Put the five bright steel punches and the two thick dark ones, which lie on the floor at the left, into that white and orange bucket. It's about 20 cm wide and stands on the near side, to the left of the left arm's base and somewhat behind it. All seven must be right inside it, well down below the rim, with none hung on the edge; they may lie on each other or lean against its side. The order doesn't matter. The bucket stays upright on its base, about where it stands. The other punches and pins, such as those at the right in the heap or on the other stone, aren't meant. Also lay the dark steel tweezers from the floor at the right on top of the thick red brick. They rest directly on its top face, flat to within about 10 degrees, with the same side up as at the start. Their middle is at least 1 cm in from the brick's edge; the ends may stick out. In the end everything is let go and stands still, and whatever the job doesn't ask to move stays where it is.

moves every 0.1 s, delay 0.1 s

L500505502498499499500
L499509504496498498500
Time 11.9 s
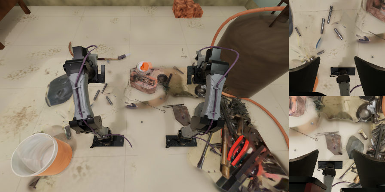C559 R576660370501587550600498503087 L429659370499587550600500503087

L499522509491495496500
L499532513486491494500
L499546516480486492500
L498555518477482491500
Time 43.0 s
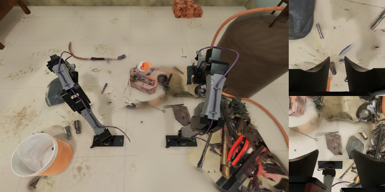C559 R576660370501587550600498503087 L381697385496598520598501519036

L557515547499520500500
L558516542499519501505
L557517539499519501505
L549520531500516501500
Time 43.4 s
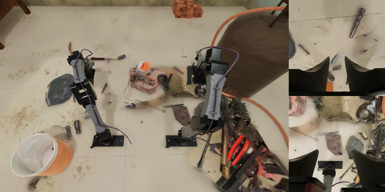C559 R576660370501587550600498503087 L402706400502599515600498495039

L540522526501513501500
L526521516500508501500
L518524506498506500500
L509522501497503500500
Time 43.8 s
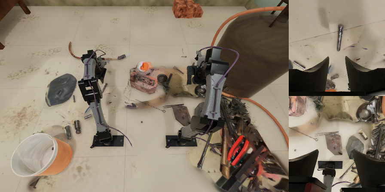C559 R576660370501587550600498503087 L415713409504599516598499481040

L504517498
L502509498
L502505499
L502502499
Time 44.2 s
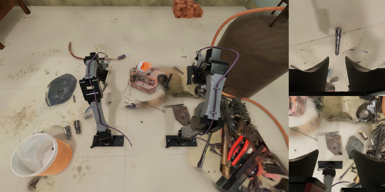C559 R576660370501587550600498503087 L416718409505599514598498481040

L502502500
L502502499
L502502499
L502502499
L502501499
L502501500
L502501500
L502501500
L502501500
L502501500
L502501500
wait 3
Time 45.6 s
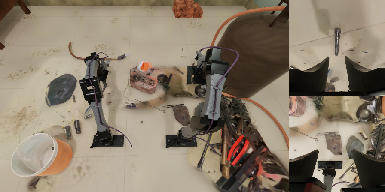C559 R576660370501587550600498503087 L417718409505599513598498480040

hold
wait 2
L500505498501501500500
L500510498
L500519493500504500500
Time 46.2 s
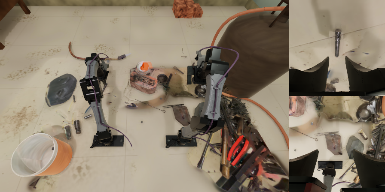C559 R576660370501587550600498503087 L417721409504599513598498479040

L499521493501505500500
L500521492501505500500
L499517495502505500500
L499511499503503500500
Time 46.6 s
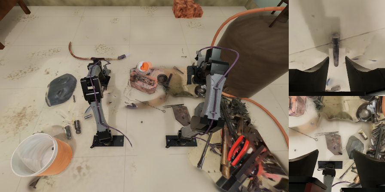C559 R576660370501587550600498503087 L417733406505599510597498475040

L498509500503502500500
L498512500
L499514498
L499514498500500499460
